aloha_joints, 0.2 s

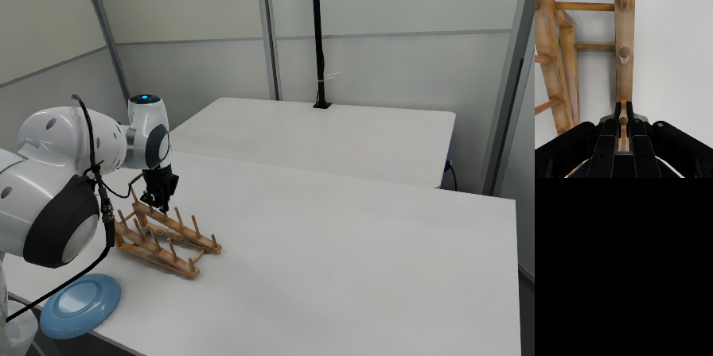R joints -68 29 85 -120 -23 127 -63, 554 148 114, 2 21 -98, 100 0 2, 9. Camera -11 -626 736, 69 49 -54, 50 -85 -13
[-1.188, 0.513, 1.488, -2.099, -0.393, 2.212, -1.096, 0.10]

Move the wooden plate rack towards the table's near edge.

[-1.186, 0.511, 1.487, -2.096, -0.392, 2.209, -1.084, 0.04]
